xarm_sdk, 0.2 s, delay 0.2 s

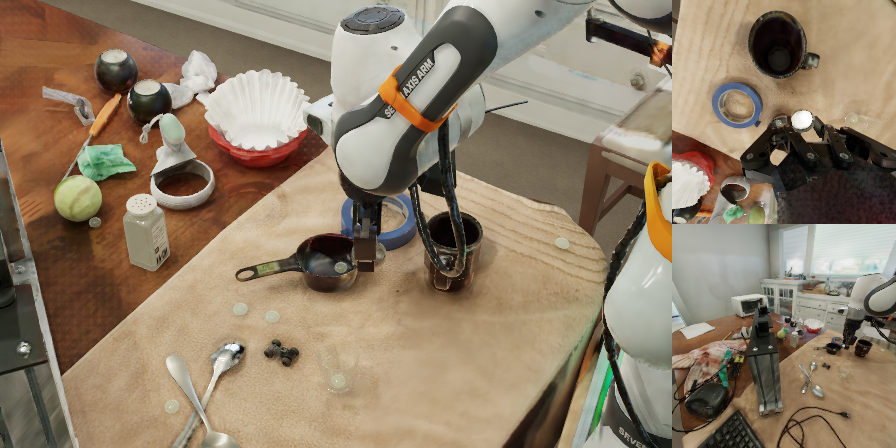R 394 -139 82, 0 1 -100, -32 95 1, 44. Camera 38 814 1084, 28 -67 -68, -92 -38 0
arm.set_servo_cartesian([394.5, -139.0, 81.6, 179.6, -0.1, -161.6])
arm.set_gripper_position(420)

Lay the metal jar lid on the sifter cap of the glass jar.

arm.set_servo_cartesian([458.9, -141.4, 96.7, 179.6, -0.1, -161.6])
arm.set_gripper_position(29)
